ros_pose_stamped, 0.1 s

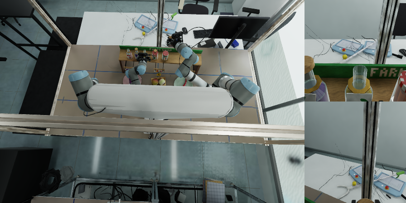R 664 -96 544, 83 36 -43, 39 -92 0, 31. L 624 145 322, 86 -2 -52, -2 -100 1, 58. Camera -233 23 1540, 29 2 -96, 4 -100 -1
right_pose: {position: {x: 0.6635, y: -0.0964, z: 0.5445}, orientation: {x: -0.828, y: -0.168, z: -0.524, w: 0.108}}
right_gripper: {position: 0.0315}
left_pose: {position: {x: 0.6241, y: 0.1454, z: 0.3223}, orientation: {x: 0.871, y: -0.007, z: 0.492, w: 0.009}}
left_gripper: {position: 0.0580}

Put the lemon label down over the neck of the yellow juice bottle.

right_gripper: {position: 0.0177}
left_pose: {position: {x: 0.6100, y: 0.1456, z: 0.3353}, orientation: {x: 0.871, y: -0.007, z: 0.492, w: 0.010}}
left_gripper: {position: 0.0584}
